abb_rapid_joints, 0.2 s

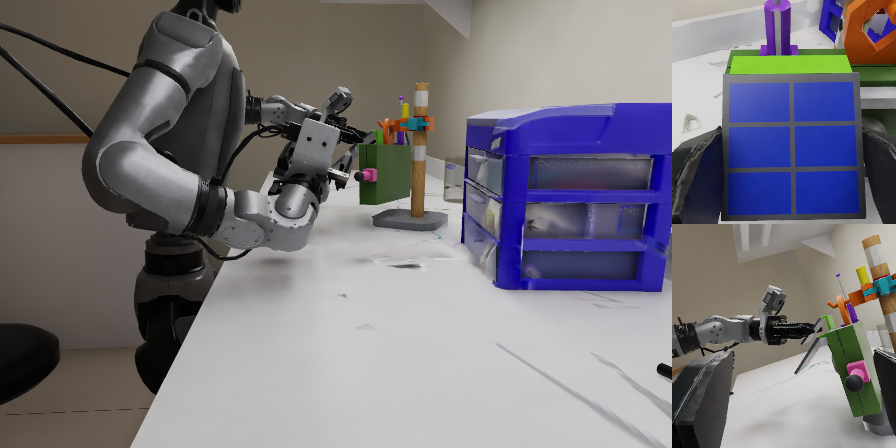R joints 12 -35 20 -14 62 -20 63, 172 -66 162, 35 83 44, 92 -23 -31, 65. L joints 13 74 25 -4 -64 16 -40, 301 258 159, 78 -56 -29, -57 -82 6, 60. Camera 85 -795 208, 14 97 -21, 99 -14 0
T_ROB_R: MoveAbsJ [11.8,-34.8,19.7,-13.9,61.7,-20.0,62.8], vmax, fine, tool0;
T_ROB_R: g_MoveTo 64.9;
T_ROB_L: MoveAbsJ [13.5,74.0,24.5,-4.0,-64.1,15.6,-40.2], vmax, fine, tool0;
T_ROB_L: g_MoveTo 59.6;

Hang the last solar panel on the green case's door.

T_ROB_R: g_MoveTo 65.8;
T_ROB_L: MoveAbsJ [11.7,74.9,23.4,-3.3,-64.6,15.8,-40.5], vmax, fine, tool0;
T_ROB_L: g_MoveTo 18.6;
